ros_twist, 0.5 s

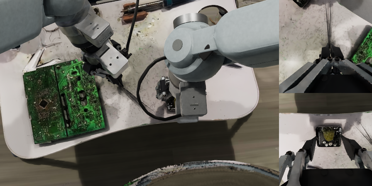R 355 -89 20, 0 0 -100, 4 100 0, 56. L 404 39 13, -35 -30 -89, -65 76 0, 4. Camera 118 25 974, 26 -3 -96, -10 -99 0

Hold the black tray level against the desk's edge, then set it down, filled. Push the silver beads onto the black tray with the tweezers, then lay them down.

right_twist: {linear: {x: -0.001, y: 0.000, z: -0.015}, angular: {x: 0.00, y: 0.00, z: 0.00}}
right_gripper: {position: 0.045}
left_twist: {linear: {x: 0.000, y: 0.000, z: 0.000}, angular: {x: 0.00, y: 0.00, z: 0.00}}
left_gripper: {position: 0.000}
